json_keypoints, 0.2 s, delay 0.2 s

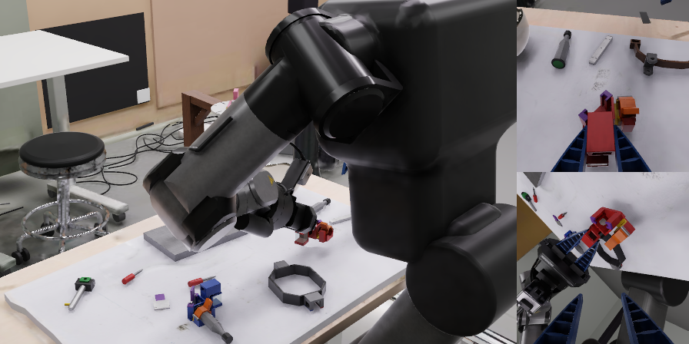R 282 -252 158, -8 84 -53, -59 -47 -66, 38. L 310 -129 77, 18 -83 -53, -98 -21 0, 22. Camera -554 884 768, 65 -65 -40, -71 -70 0
{"right": {"points": [291.8, -353.2, 221.3, 299.3, -238.3, 176.9, 264.7, -265.6, 138.7]}, "left": {"points": [289.3, -29.8, 141.0, 289.8, -133.3, 76.9, 331.0, -124.7, 77.0]}}

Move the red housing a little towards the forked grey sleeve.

{"right": {"points": [291.9, -353.2, 221.2, 299.4, -238.1, 176.9, 264.7, -265.6, 138.6]}, "left": {"points": [289.2, -37.6, 140.2, 314.7, -136.3, 76.1, 333.5, -129.4, 76.1]}}
